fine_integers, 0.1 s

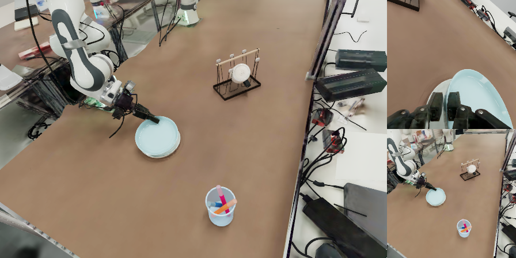R 386 -100 77, 77 20 -61, 55 -68 48, 7. Camera 889 -582 738, -36 56 -75, 89 43 -11
38570,-9998,7722,24066,11600,12975,704

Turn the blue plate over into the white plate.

38922,-9609,6038,24378,11574,12940,0
